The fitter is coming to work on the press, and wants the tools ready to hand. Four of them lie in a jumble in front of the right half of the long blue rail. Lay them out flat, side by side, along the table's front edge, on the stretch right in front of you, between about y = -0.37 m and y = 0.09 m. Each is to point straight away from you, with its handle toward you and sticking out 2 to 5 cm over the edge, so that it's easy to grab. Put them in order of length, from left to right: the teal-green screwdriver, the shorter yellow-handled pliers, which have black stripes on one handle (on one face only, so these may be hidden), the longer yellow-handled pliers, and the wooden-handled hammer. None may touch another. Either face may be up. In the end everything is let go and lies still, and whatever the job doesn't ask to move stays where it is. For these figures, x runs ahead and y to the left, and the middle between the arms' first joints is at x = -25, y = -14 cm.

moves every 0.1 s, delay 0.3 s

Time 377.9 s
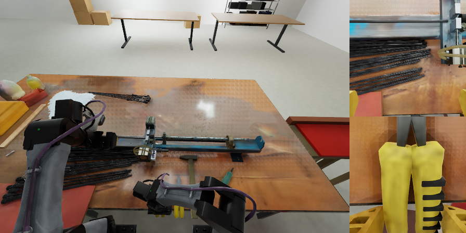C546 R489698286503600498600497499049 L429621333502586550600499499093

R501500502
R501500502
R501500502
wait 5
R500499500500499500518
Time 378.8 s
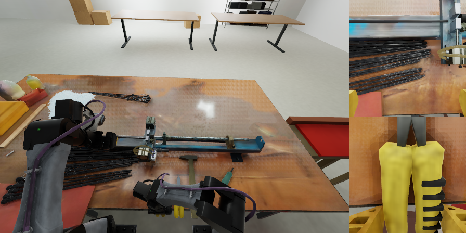C546 R489698287504600499600496499049 L429621333502586550600499499093

R500499500500499500518
R500499500500499500517
hold
hold
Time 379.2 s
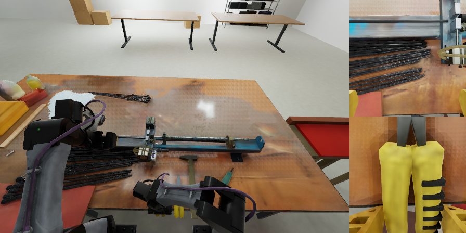C546 R490698287504600499600496499066 L429621333502586550600499499093

hold
R500486499
R500473499
R500451499
R498432500
R509422503500502502500
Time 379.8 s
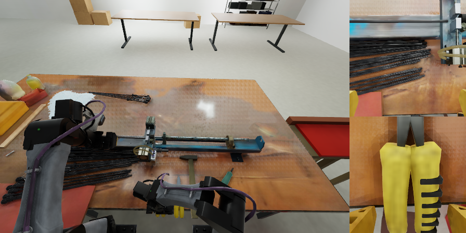C546 R490697287505600499600495499067 L429621333502586550600499499093

R524424504499504500500
R542444505498506497500
R551461508497508496500
R553472509497508496500
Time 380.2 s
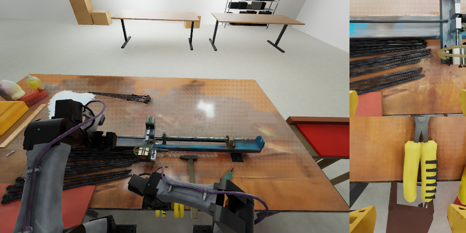C546 R488675289500600501600501497067 L429621333502586550600499499093

R538481505497505497500
R538488504497504497500
R540492506497505498500
R548493510497507499500
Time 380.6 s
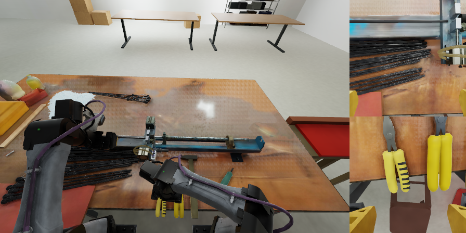C546 R500668294501600500599499487067 L429621333502586550600499499093

R537493505498505500500
R535494503498503500500
R537496504498504500500
R545497508497506500500
